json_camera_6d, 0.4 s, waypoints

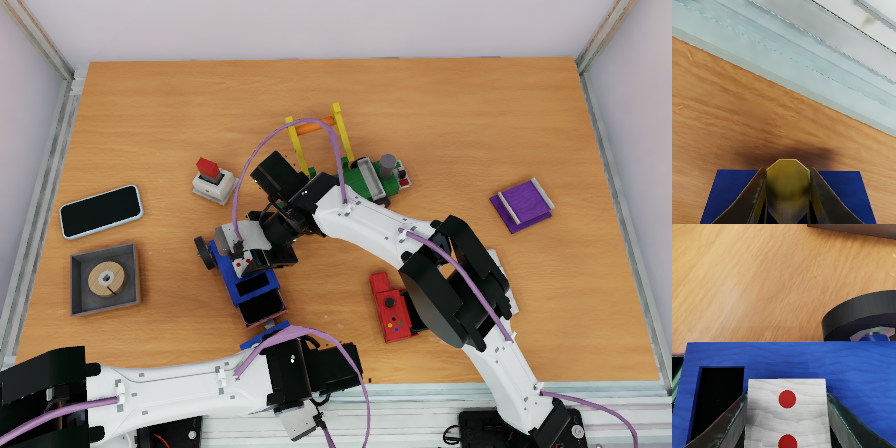R -162 69 850, -68 55 49, -42 -84 36, 36. L -89 234 788, -13 18 98, -89 42 -20, 20. Camera 863, 1 -40 -92
{"right": {"position": [-0.162, 0.069, 0.850], "rotation": [-0.606, -0.034, -0.795, -0.419, -0.836, 0.355], "gripper": 0.036}, "left": {"position": [-0.089, 0.234, 0.788], "rotation": [0.447, 0.889, -0.103, -0.885, 0.422, -0.196], "gripper": 0.020}}

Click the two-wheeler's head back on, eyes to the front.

{"right": {"position": [-0.162, 0.069, 0.850], "rotation": [-0.606, -0.034, -0.795, -0.419, -0.836, 0.355], "gripper": 0.032}, "left": {"position": [-0.083, 0.234, 0.799], "rotation": [0.412, 0.905, -0.108, -0.904, 0.392, -0.168], "gripper": 0.006}}
